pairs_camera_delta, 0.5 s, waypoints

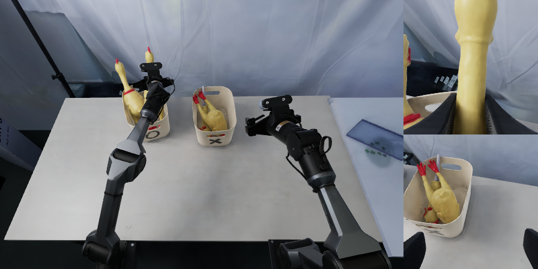R 197 -54 746, -18 -32 93, 97 -22 12, 99. L -217 -242 1009, -29 -46 84, 96 -14 25, 23. Camera 929, -2 -54 -84

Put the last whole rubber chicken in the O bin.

R: position x=+0 y=+0 z=+1 rotation rx=-0.3 ry=+0.0 rz=-0.2 grip=+1 | L: position x=-2 y=+9 z=+11 rotation rx=-1.1 ry=-1.1 rz=-0.1 grip=+34
